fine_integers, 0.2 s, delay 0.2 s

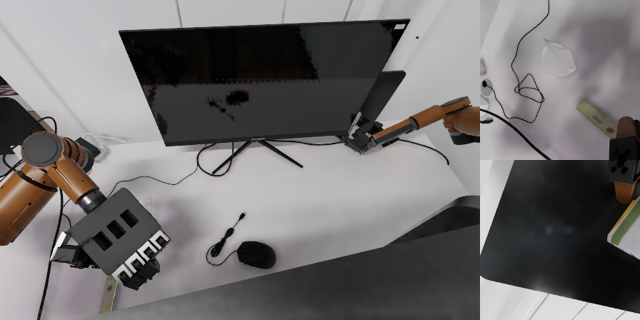R 618 -549 80, 97 24 4, 24 -95 -19, 38, tips -93 -72 150, -111 -132 148, -78 -139 146, -37 -90 43, -19 -109 34. L 265 225 112, 12 29 -95, -26 -92 -31, 51, tips -96 74 149, -104 127 154, -80 144 150, -37 91 42, -19 109 35. Base. Head -12 55. Camera 96 -13 705, 57 -12 -82, -21 -98 0
61806,-54934,7991,-19825,-469,-20167,3811,-9301,-7210,15022,-11136,-13243,14782,-7811,-13924,14595,-3719,-9019,4273,-1929,-10899,3374,26516,22509,11234,-28029,3927,-1145,5111,-9576,7428,14882,-10384,12650,15363,-7979,14380,14957,-3730,9082,4188,-1852,10919,3504,0,0,0,-2097,9579

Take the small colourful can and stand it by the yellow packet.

59459,-56472,9085,-20035,127,-20598,3457,-9318,-7212,15022,-11141,-13246,14775,-7813,-13944,14634,-3719,-9037,4316,-1930,-10917,3409,26509,22510,11230,-28020,3929,-1157,4998,-9565,7424,14886,-10399,12671,15373,-7985,14387,14957,-3749,9102,4171,-1872,10936,3477,2,0,46,-2080,9578
